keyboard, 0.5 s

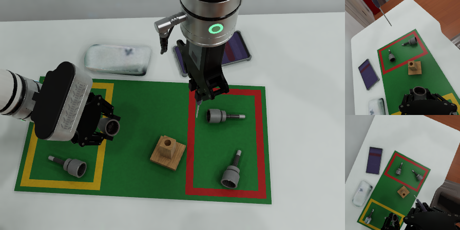R 36 454 251, 0 100 0, 45 0 -89, 10. L -114 631 272, 50 85 14, -33 34 -88, 30. Camera 763, 0 91 42, 100 0 0

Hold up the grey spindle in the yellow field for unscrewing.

R> f1 e53 x10 L> a34 f20 w8 i2 e11 j17 x30
